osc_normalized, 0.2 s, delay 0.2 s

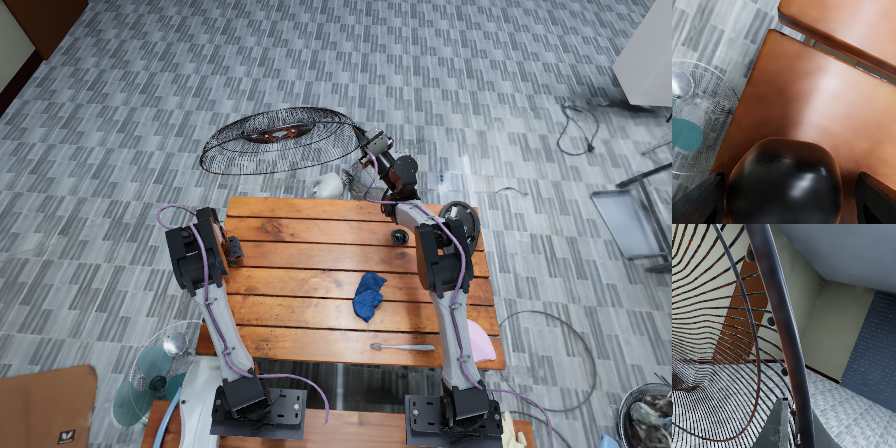R 639 18 384, 71 63 31, 55 -78 32, 3. L 437 417 14, 24 11 -97, 41 -91 0, 62. Camera -92 31 1112, 52 3 -85, 5 -100 -1

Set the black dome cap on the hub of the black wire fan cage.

[0.004, 0.000, 0.000, 0.000, 0.000, 0.000, 1.00, -0.004, 0.001, 0.021, 0.000, 0.000, 0.000, 0.80]
